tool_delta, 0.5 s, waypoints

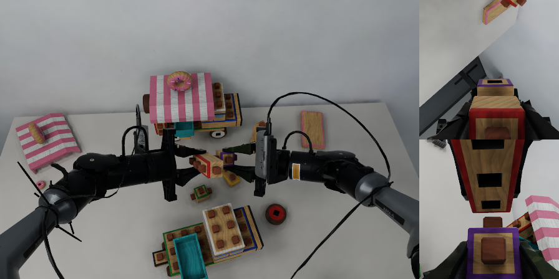R 42 596 332, -91 30 28, 1 -66 75, 31. L -22 586 323, 82 42 38, 1 -67 74, 31. Camera 800, 0 84 54, 100 0 0

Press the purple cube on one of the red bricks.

R504501503499500500469 L500500500500500500469
